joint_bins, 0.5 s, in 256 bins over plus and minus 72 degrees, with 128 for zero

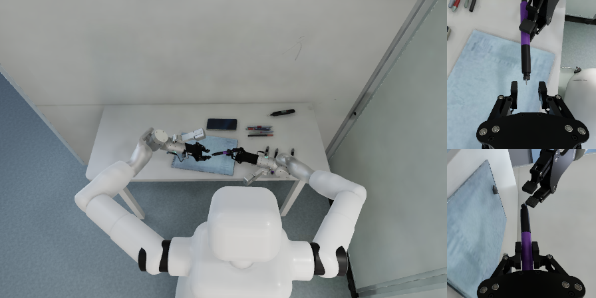R joints 70 32 -107 -68 -19 -30 -30, 515 25 106, 31 95 -7, 14 3 99, 14. L joints -80 55 93 -82 -55 14 -51, 496 129 122, 17 -76 -63, -98 -22 0, 27. Camera -152 49 1179, 54 0 -84, 2 -100 1

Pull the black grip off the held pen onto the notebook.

128 128 128 128 128 128 128 0 129 116 128 131 127 134 135 104
